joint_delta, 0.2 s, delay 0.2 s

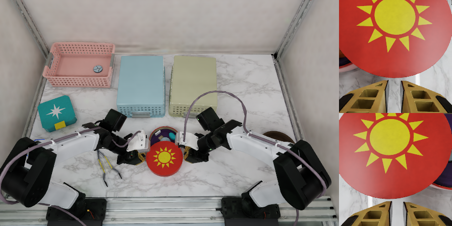R joints 35 80 40 -32 -31 -46, 178 -83 71, -6 57 -82, 99 -6 -11, 13. L joints -28 83 37 -26 39 51, 173 80 65, -12 -68 -73, -99 0 16, 12. Camera -170 -2 969, 51 -2 -86, -1 -100 1

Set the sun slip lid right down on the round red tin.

R500486508529447474499 L501489508536539523499
